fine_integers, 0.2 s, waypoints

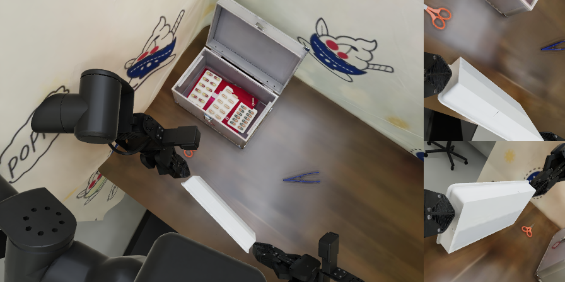R 162 -116 134, -2 82 -58, 65 -43 -62, 0. L 237 140 144, -7 -49 -87, -90 -35 27, 0. Camera 174 24 1085, 18 10 -98, 48 -88 0
16174,-11578,13424,-20702,-7818,-3808,0,23652,13969,14428,22324,-14339,2948,0

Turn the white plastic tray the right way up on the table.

16076,-10523,13706,-19888,-7076,-2615,0,22124,13979,14578,21903,-13801,2526,0
